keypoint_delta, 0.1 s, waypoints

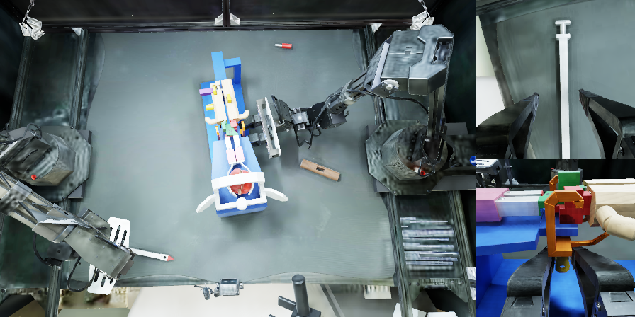R -11 734 247, -98 3 -21, -21 -1 98, 13. L -299 758 -34, -44 90 4, 18 4 98, 44. Camera 812, 1 97 25, 100 -1 0

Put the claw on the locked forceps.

R496497503497502514502502489 L500500500499500496501500504
